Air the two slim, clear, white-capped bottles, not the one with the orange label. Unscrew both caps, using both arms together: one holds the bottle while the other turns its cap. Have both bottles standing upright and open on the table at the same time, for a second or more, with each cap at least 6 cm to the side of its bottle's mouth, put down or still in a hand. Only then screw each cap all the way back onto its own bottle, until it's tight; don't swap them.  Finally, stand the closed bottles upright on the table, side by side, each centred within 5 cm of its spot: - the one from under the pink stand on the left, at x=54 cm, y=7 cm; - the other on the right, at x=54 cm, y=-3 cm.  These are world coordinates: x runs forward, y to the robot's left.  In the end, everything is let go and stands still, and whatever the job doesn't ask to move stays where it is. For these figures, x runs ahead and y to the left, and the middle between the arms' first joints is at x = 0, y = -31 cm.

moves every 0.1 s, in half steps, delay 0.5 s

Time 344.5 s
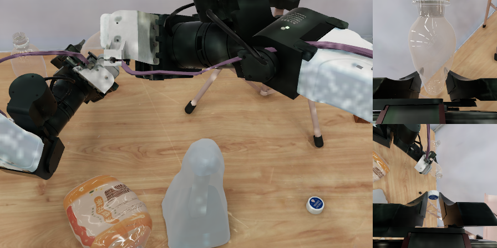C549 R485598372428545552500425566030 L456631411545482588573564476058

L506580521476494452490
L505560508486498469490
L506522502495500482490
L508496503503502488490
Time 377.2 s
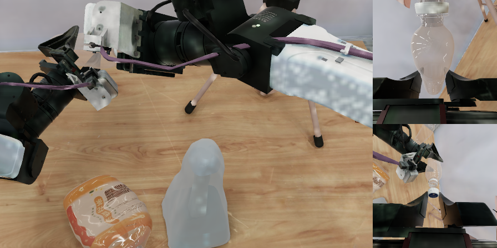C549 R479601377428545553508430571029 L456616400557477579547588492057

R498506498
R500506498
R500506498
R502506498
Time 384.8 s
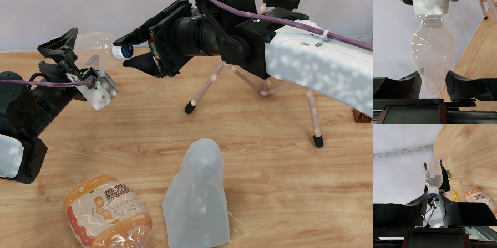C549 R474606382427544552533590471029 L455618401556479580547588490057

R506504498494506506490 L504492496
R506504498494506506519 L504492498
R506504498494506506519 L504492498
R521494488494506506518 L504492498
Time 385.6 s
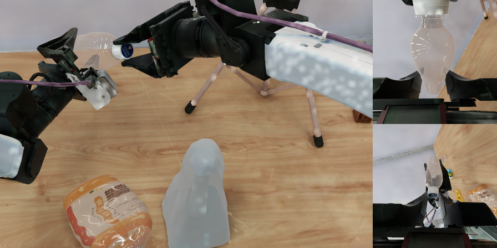C549 R473606382427544552529589465037 L456617401557478579547588491057

R589458461553472460500 L405578555460458447490
R585474462562466451500 L384600567453448432490
R581486464564462447500 L372612570450442426490
R567486467556466454500 L373618564450444424490
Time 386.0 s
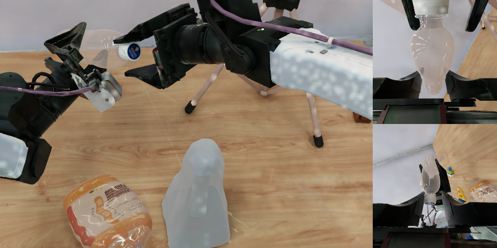C549 R475606379426544551526589462047 L460613398561473574547588493057

R556482472547472464500 L373618556452444422490
R542480477534480477500 L372620552458444421490
R531478484523488486500 L370628546460444419490
R525476488517492491500 L370640542462444417490
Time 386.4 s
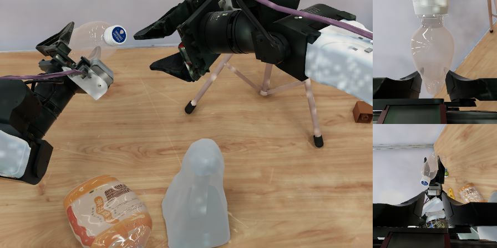C549 R485600375426543552541590485048 L453615403547468582565575492057

R523476490512496495500 L369646536462446417490
R523472492512496497500 L381656529466450425490
R523470492512498499500 L394668522467456435490
R519472493510498499500 L421662510469466457490
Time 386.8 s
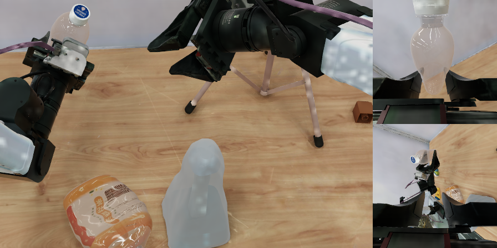C549 R490601373427545551555583506048 L441623410519470593588547497057

R512478495508498501500 L442650502470474474490
R504492496 L456616495475480488490
L462586495480484494490
R498506502 L464570493482486497490
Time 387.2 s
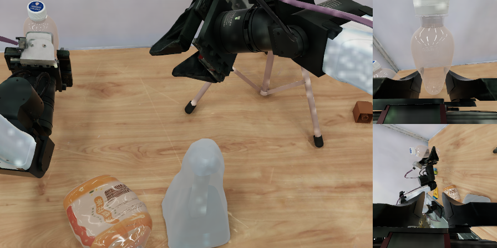C549 R491601372427546550557581509048 L427633416491474596599511512057

R498506502 L466566493482488499490
R498506504 L466568493482488499490
R498506504 L466568493480488500490
R498506504 L466568493480488500490
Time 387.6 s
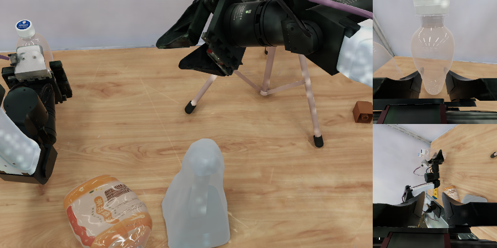C549 R493597371426543552557581513048 L423645418482482597598499518057

R498506504 L468564494482488501490
R498506502 L478550494484492501490
R498506504 L490532495488496501490
R498504504 L498514498494498500490
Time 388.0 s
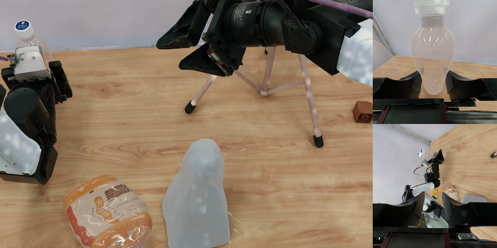C549 R493597371426544551557581514048 L423646418481482597598497519057

R498504504 L502506498
R498504502 L502504498
L504504498
L504502498
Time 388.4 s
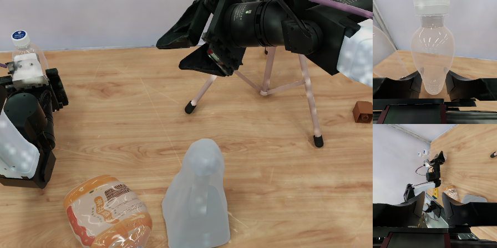C549 R493597371426544551557581514048 L419653417476488596597499524057

L504502498
L504502498
L502502498
hold
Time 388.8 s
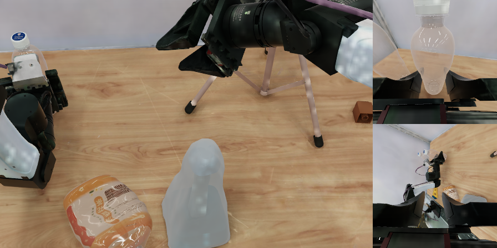C549 R493598371426544551557581513048 L418653417475489596597499525057

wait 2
L500502498498502502532
L500502498498500502532
L500502498498502502530
L502494500
L503486492
L507482485502502500500
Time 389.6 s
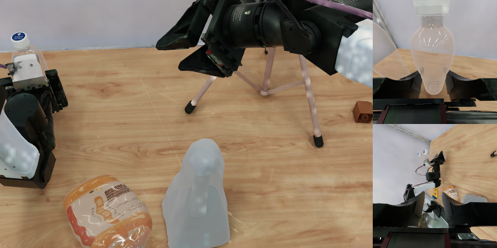C549 R493598371426544551557581512048 L418654417475489596597499525057

L510474469498500498500
L511458459498500498500
L516442453500500496500
L520440451500500494500
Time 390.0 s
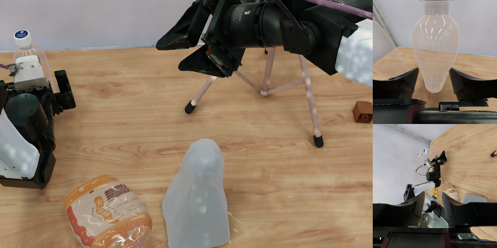C549 R493598371426544551557581512048 L418656417475492597597500525088

L521438439494500494500
L522438429488500493500
L522426421487498493500
L524418420487498493500
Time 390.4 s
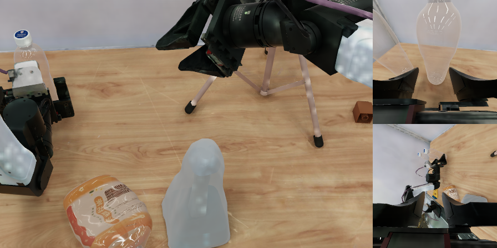C549 R493598371426544551557581512048 L418656411475498597597502525088

L517442435487498493500
L510474449484498495500
L502508472484496497500
L499530484484496499500
